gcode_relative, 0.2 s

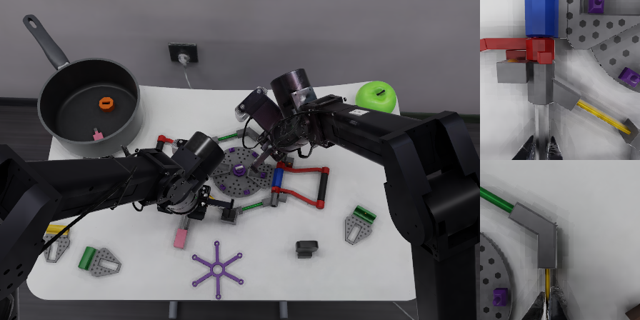R 437 -84 17, 27 30 -92, 74 -67 0, 3. L 311 69 19, 21 -5 -98, -20 -98 0, 8. Camera 19 -13 841, 42 -2 -91, 0 -100 2

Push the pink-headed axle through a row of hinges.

T1 G91 G1 X0.6 Y0.6 Z0.0 A0.0 B-0.3 C0.4 S0.0
T2 G91 G1 X6.2 Y-1.1 Z-0.3 A0.0 B0.0 C0.0 S5.4
